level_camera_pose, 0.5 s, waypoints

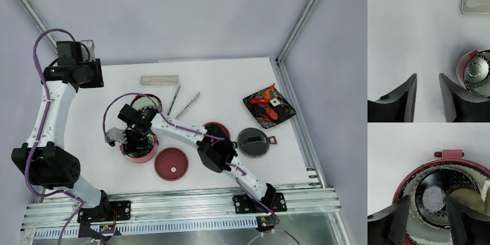R -209 820 307, -51 82 -24, -31 9 95, 54. L -344 632 519, -5 72 69, 100 1 6, 34. Camera 876, -1 88 47, 100 1 0
R448705327449582476469509595054 L414658380495572569600501506034

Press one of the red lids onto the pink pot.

R458683338438579499499499600055
